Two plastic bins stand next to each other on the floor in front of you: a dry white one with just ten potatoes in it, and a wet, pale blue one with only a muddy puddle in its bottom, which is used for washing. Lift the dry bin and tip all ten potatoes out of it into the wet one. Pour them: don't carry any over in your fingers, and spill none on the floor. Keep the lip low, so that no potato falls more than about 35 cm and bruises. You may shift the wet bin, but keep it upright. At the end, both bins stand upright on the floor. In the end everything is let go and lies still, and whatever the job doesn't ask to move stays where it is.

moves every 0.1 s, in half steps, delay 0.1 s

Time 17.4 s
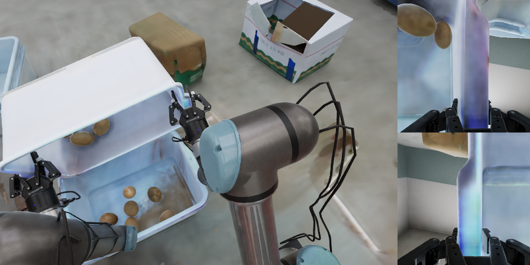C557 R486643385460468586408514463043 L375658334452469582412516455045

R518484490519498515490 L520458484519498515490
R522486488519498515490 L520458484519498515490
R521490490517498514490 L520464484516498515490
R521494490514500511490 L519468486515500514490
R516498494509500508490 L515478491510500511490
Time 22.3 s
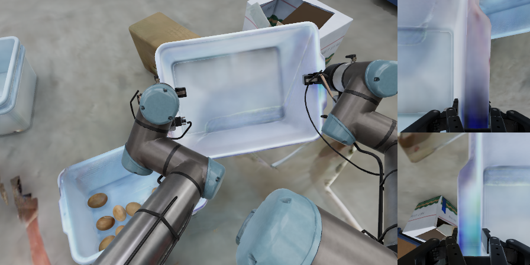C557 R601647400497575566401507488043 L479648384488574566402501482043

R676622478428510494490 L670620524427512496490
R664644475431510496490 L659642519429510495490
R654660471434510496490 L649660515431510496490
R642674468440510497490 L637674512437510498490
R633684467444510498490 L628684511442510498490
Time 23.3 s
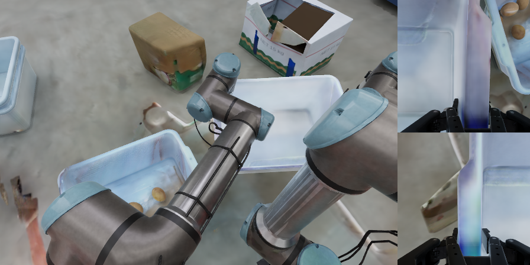C557 R644698391504599511400505496042 L521698391496599511400496495043

R571690479481508500490 L571692512478508500490
R553664484486506500490 L554668509484506502490
R541642488491506499490 L541646507488506500490
R526616493496504500490 L526618505493504500490
R518594495 L518598502494502501490
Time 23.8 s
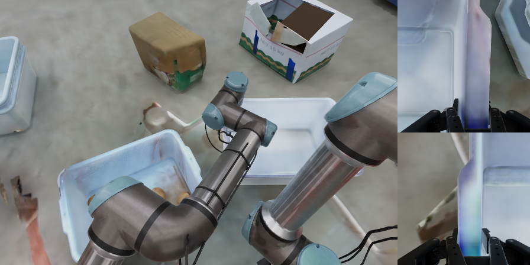C557 R653724388504600501400504499042 L530724393496600503400496499043

R511574498 L512576500
R507558500 L507562500
R505544503 L506548499
R502534504 L503538499
R502522504 L501526498
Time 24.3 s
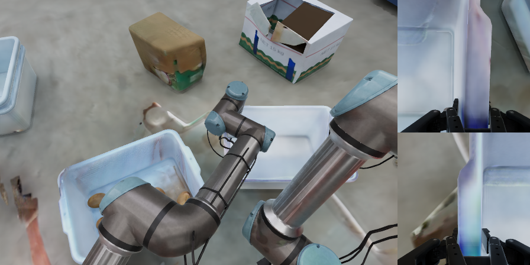C557 R655734387504600501400504500042 L531734393495600502400495500043

R502512504 L501516498
R500500500 L500500500
L500500500
hold
hold
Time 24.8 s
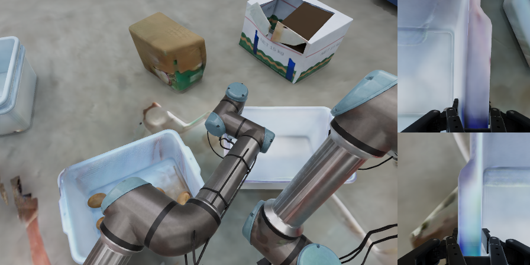C557 R655735387505600501400505500042 L532735393495600502400495499043

hold
hold
hold
R499498502500500500529 L499502497500500500529
R499498502500500500529 L499502497500500500529
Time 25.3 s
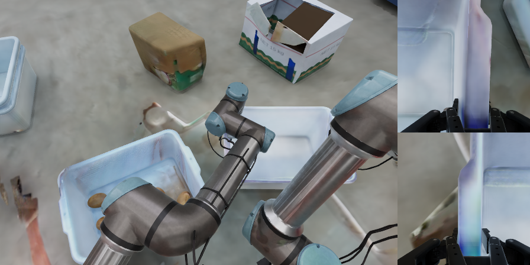C557 R655735387505600501400505500042 L532734394495600501400495499043

R499498502500500500529 L499502497500500500529
R499498502500500500529 L499500497500500500529
R501498503500500500529 L500500500500500500529
R497500505502500501515 L502494504501500498514
R497500505 L502494504
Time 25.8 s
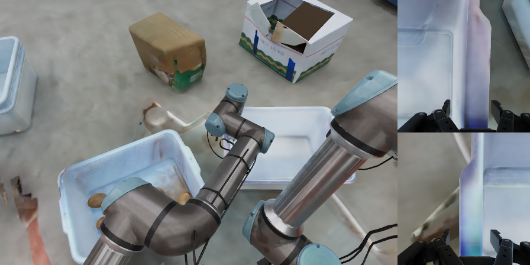C557 R655735387505600501400505500071 L531736393495600501400495499072

R496500502 L502494504
R496500502 L503496502
hold
hold
hold
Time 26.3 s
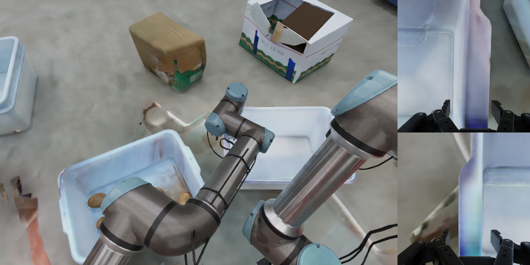C557 R655735388504600501400504500071 L532735393496600501400496499072

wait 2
R500486500498500499516 L500488500500500500516
R502474501498500499516 L498476499500500500516
R500438500498500499516 L497440498500500500516
R502402501500500500516 L497406498500500500516
R491356499500500500510 L485362486500500500509
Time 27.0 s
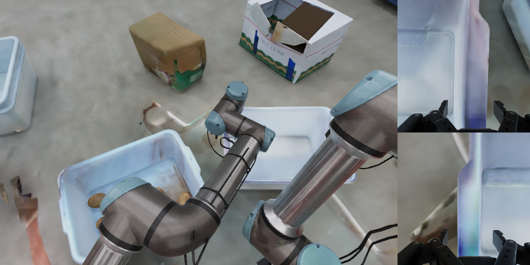C557 R655731387504600501400504500088 L532730393496600501400496499088

R483322496 L475326472
R467306493 L451310447
R450300489 L431306422
R433308486 L410318399
R421320482 L398328382
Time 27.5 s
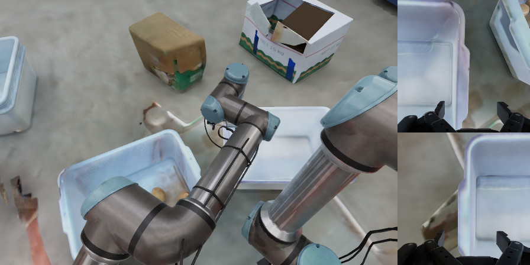C557 R650705387504600501400504500087 L526704387496600502400496499087

R421346482 L396354381
R424368485 L400376386
R439400487 L417410406
R452426490 L435436427
R469452492 L458460451
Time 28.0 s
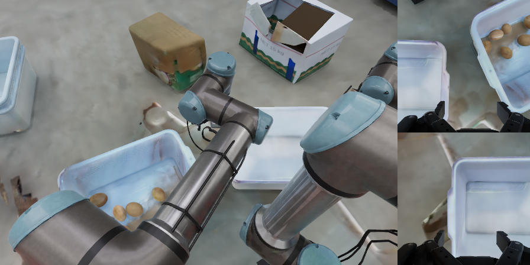C557 R639685384504600501400504500087 L512684371496600502400496499087

R482470495 L473478471
R492482497 L486490484
R496488500 L491496492
R500492500 L495500497
R500494500
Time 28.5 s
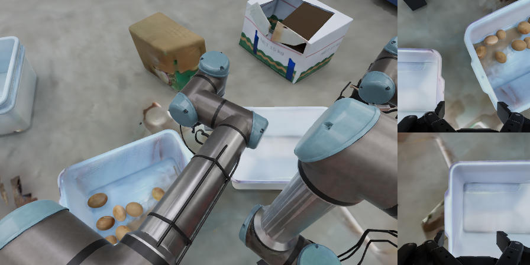C557 R637681384504600501400504500087 L509681367496600502400496499087

R502496501
hold
hold
hold
hold
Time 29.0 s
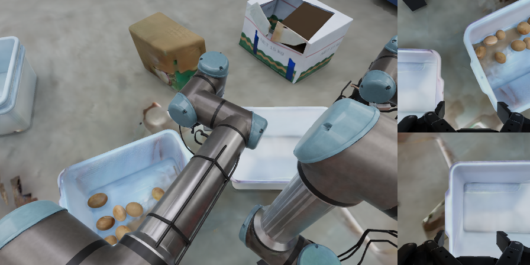C557 R637681384504600501400504500087 L508681367496600501400496499087

hold
hold
hold
hold
hold
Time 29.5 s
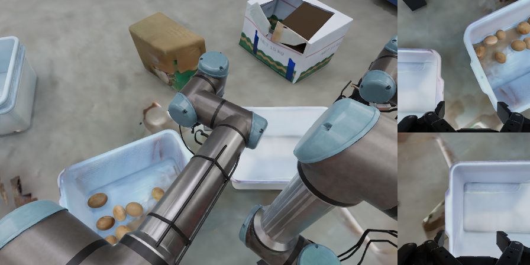C557 R637681384504600501400504500087 L508681367496600501400496499087

hold
hold
hold
hold
hold
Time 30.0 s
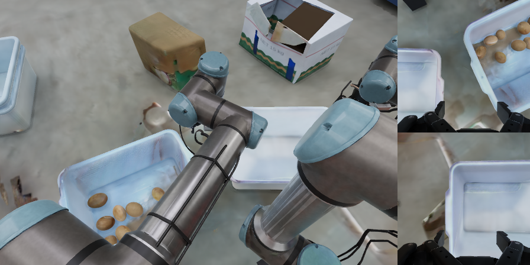C557 R637681384504600501400504500087 L508681367496600501400496499087

done
